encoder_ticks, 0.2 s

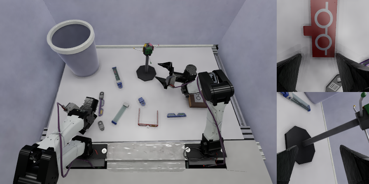R joints 10 126 55 73 -67 -58, 449 -83 110, 23 97 -1, 50 -11 86, 85. L joints -13 58 20 -42 -33 -69, 149 341 20, 26 50 -83, 87 -50 -3, 68. Camera -112 42 851, 49 0 -87, -1 -100 0
2157,3482,2671,2884,1287,1394,85,1906,2704,2278,1566,1672,1268,68

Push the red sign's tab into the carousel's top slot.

2157,3482,2671,2884,1287,1394,86,1904,2713,2273,1598,1675,1273,66
